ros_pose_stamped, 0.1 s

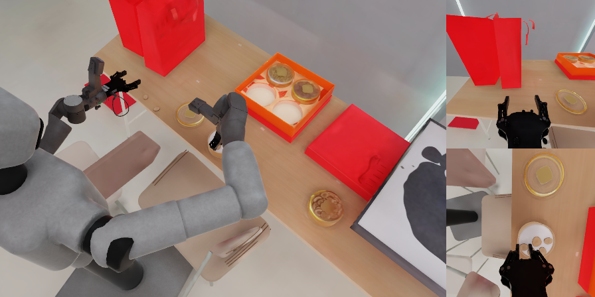R 496 -193 62, 4 20 -98, 97 -23 -1, 25. L 569 231 134, 96 -16 -25, -16 -99 1, 70. Camera -52 -515 1096, 45 25 -86, 47 -88 0
right_pose: {position: {x: 0.4959, y: -0.1927, z: 0.0623}, orientation: {x: -0.780, y: -0.617, z: -0.079, w: 0.068}}
right_gripper: {position: 0.0246}
left_pose: {position: {x: 0.5691, y: 0.2313, z: 0.1339}, orientation: {x: 0.788, y: -0.060, z: 0.611, w: 0.053}}
left_gripper: {position: 0.0702}

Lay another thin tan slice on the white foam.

right_pose: {position: {x: 0.5009, y: -0.1877, z: 0.0628}, orientation: {x: -0.774, y: -0.625, z: -0.082, w: 0.064}}
right_gripper: {position: 0.0188}
